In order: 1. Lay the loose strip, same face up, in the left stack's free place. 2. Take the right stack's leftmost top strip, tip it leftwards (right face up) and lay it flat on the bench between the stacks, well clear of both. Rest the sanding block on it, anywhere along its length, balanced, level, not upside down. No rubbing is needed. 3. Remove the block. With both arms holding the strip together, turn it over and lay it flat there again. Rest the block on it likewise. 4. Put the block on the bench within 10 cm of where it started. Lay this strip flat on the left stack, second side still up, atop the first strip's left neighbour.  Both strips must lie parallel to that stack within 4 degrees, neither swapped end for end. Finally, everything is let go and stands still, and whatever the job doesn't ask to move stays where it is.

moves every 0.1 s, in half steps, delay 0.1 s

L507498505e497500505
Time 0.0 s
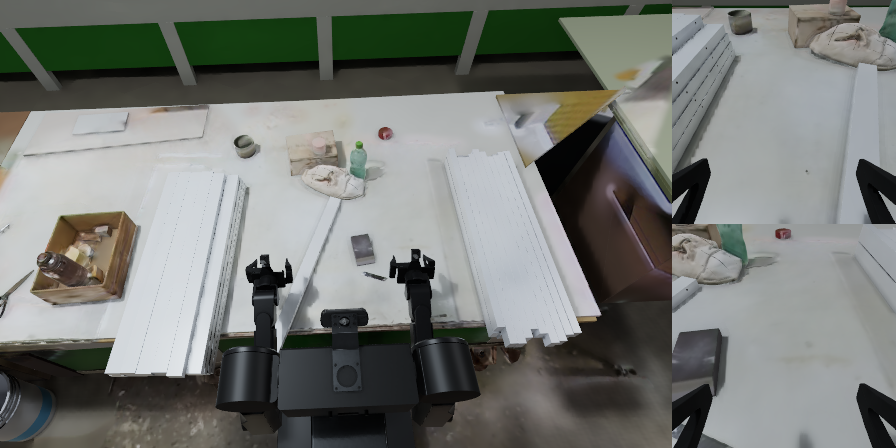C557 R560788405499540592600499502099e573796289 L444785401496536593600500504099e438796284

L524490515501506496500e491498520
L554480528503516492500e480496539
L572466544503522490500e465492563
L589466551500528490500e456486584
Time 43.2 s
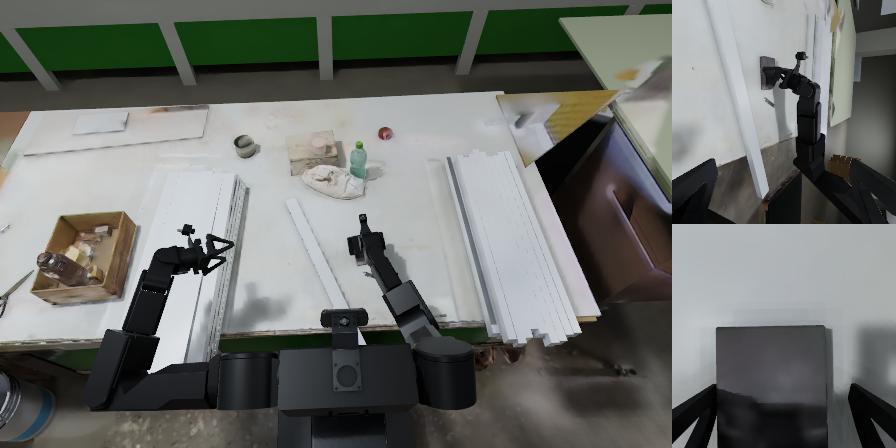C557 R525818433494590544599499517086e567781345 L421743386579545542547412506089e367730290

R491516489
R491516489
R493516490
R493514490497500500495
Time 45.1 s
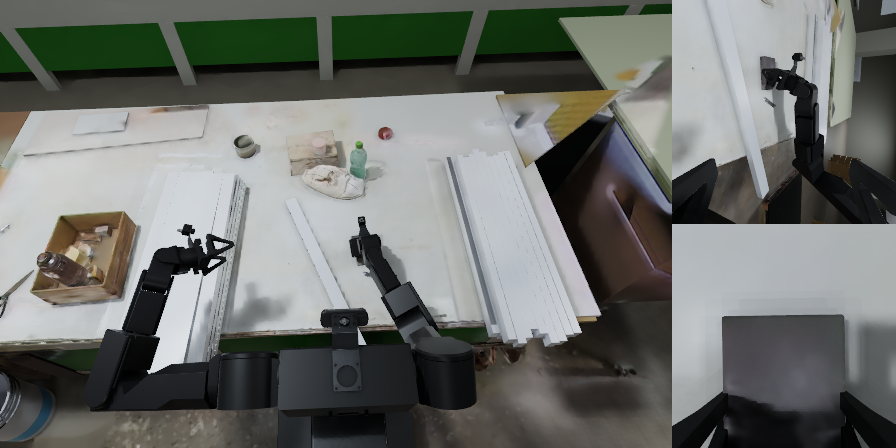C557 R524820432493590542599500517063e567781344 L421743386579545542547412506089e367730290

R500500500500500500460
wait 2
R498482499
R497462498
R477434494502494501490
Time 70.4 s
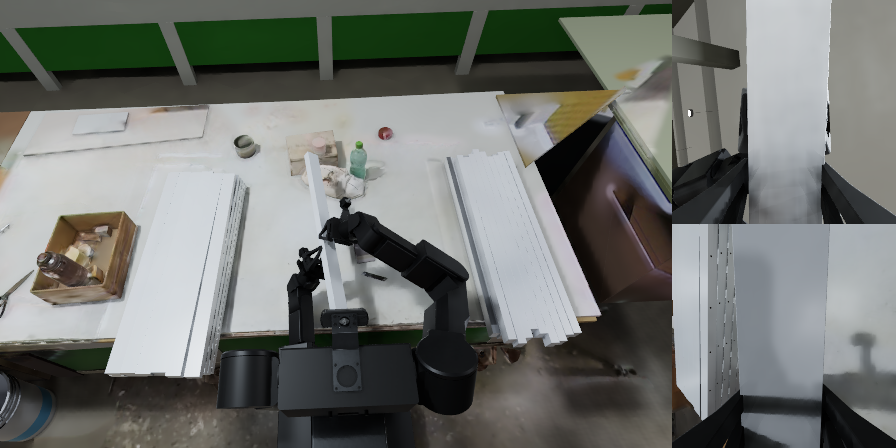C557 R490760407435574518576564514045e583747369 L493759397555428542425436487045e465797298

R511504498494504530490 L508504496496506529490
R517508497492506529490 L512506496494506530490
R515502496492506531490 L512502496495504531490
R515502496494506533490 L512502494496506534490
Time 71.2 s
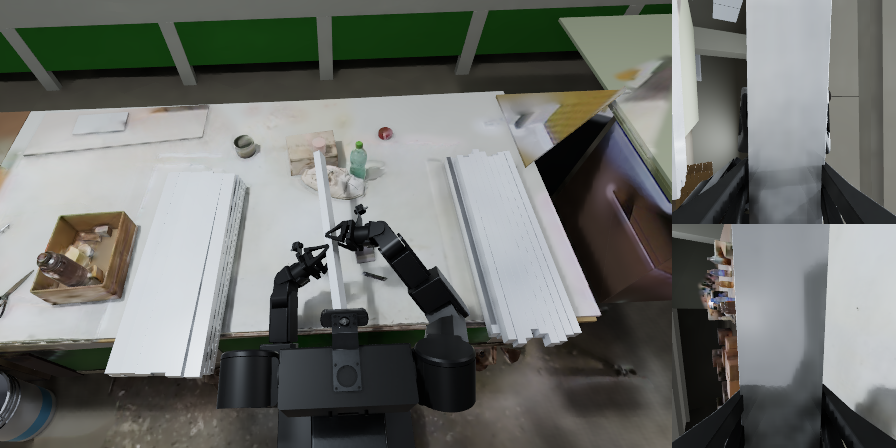C557 R493759406411542517543590506045e587768352 L496758396581459543457410495045e448797301

R510506500494506540490 L507506497497506539490
R513508499492506539490 L510506497495506538490
R513508499492506539490 L510506497495504538490
R511506498494506540490 L510504497497504539490
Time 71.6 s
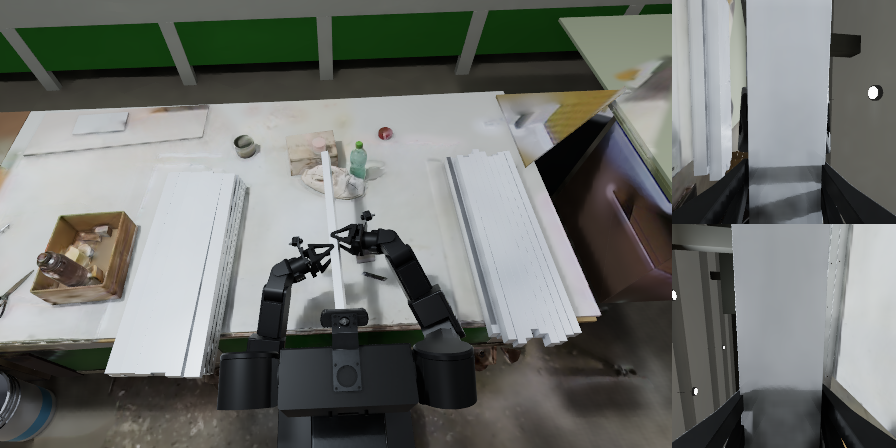C557 R496759406403514519514599502045e585780339 L498759396591487540486401499045e435794308

R511506498494506540490 L508506499497506539490
R512508501494506540490 L508506499497506539490
R510506500494504540490 L508506499497504539490
R511506498494504540490 L510506497497504539490
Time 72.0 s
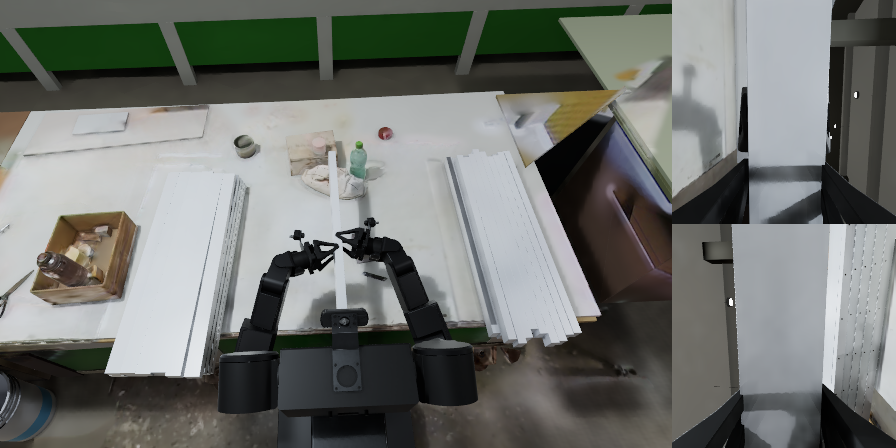C557 R498758406403487523486599500045e579787329 L500759396592514538514401502045e426788319

R511506498495506538490 L510506497498506538490
R511508498495506538490e430530453 L510508497498506538490
R510508497495504538490e422528455 L507508497498504538490
R508508499495506538490 L506508499498504538490
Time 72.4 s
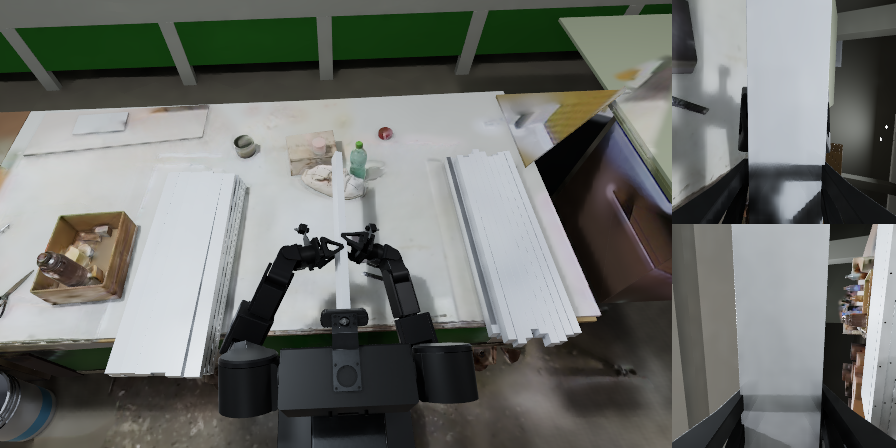C557 R501758406411462525461592499045e569792321 L503759395586538535540408502045e420779332

R508506499496504537490 L506508499499504536490
R508506499495504535490 L507508500499504536490
R507508497496504534490e434508473 L506510499499504533490
R507508497496504534490e431506473 L504510498499504533490
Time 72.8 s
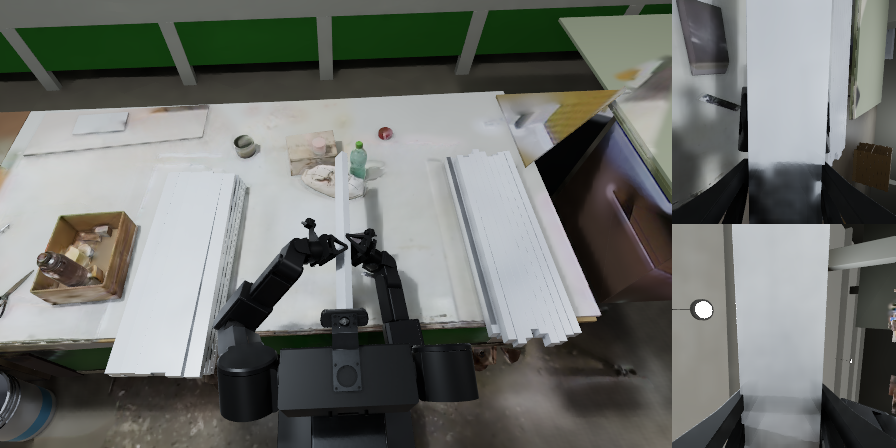C557 R503758405423442527440580500045e558795317 L504759395575558533561421501045e418767346

R504508498494504533490 L501510498498504530490
R504508498495504531490 L503510500498504530490
R501508498495502518528 L503512500499502519490
R500510500495500507528 L500512500498502506490
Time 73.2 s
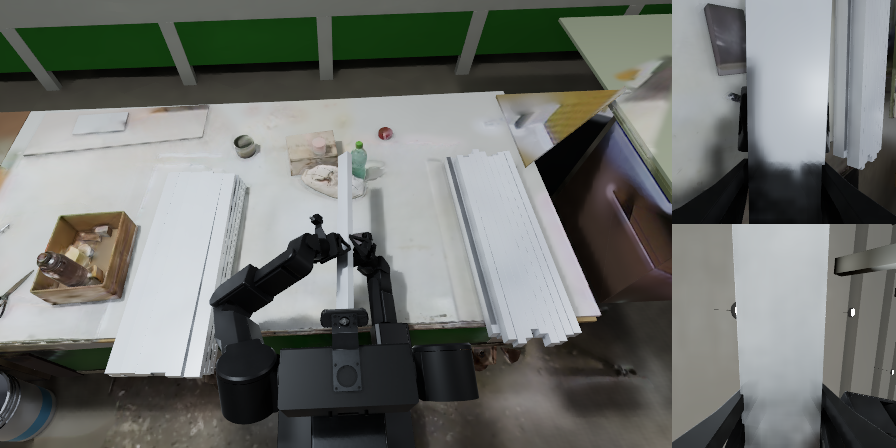C557 R504757405436428528426567502045e549795314 L505758395564571531574433499045e418756356

R498512496497498500525 L499510502
R495512497497498500507 L495502507
R493512495 L495496511
R493512495 L495496511
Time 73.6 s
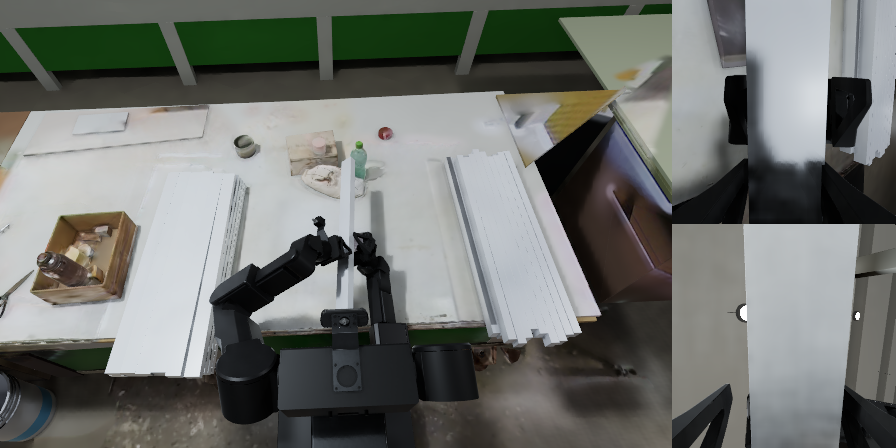C557 R505757406438427530424565503071e547795314 L506761393562573528577436499045e418755357

R495510494 L496496509
R508524489 L497494508
R522538483 L498494506
R538560485496500492500 L498494506
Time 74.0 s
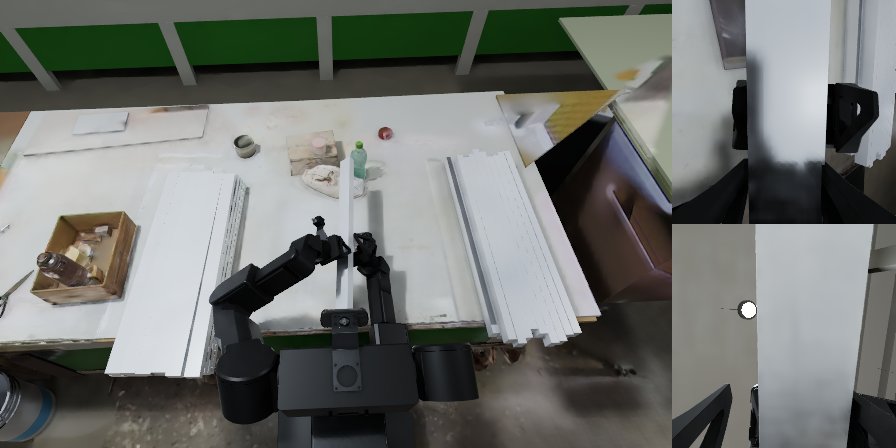C557 R506757404439426527423564503071e548795313 L506761394561573529577436500045e418755357

R553574491493500485500e539506476 L499494504
R554564496494502484500e537506482 L499496502
R540544509496502475500 L488514499501498508490
R528532515497498463500 L478530497500498514490
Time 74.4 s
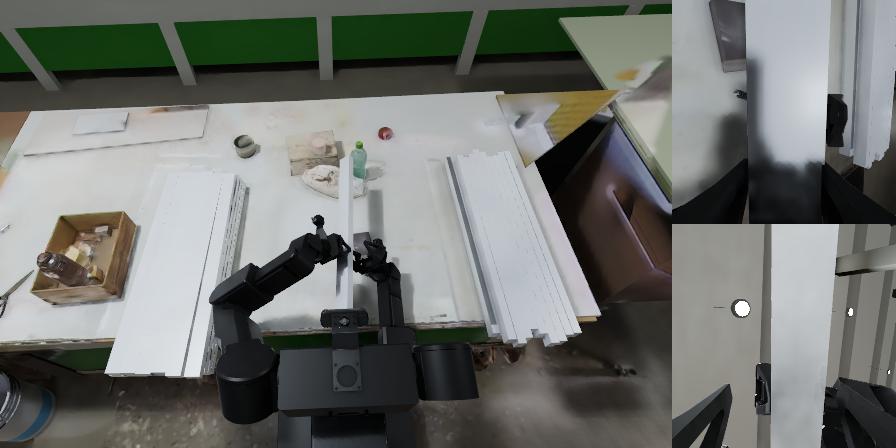C557 R514765403434430528428569503071e554796311 L505761395561573530577436500045e417754357

R532522518500496461500 L467552491500498524490
R528506520505496465500 L462564488499498529490
R513498516505496472500 L468556487499500526490
R515500513504496473500 L465556487497498525490
